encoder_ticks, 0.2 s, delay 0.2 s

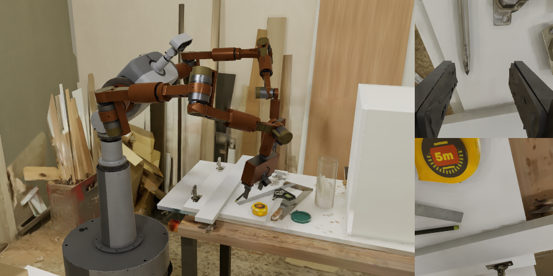R joints 59 57 -34 -69 124 75 66, 761 -279 119, -23 9 -97, -40 -92 1, 84. L joints 127 -74 -145 -78 -104 59 -57, 766 112 120, -1 0 -100, -28 -96 0, 29. Base. Camera 1041 -1757 877, -28 90 -34, 95 30 0
2722,2697,1660,1260,3459,2897,2803,84,3496,1208,401,1164,859,2724,1394,29,0,0,2048

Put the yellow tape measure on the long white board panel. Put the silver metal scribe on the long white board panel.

2722,2697,1660,1260,3459,2896,2803,84,3496,1208,401,1164,859,2724,1394,28,20,3,2048
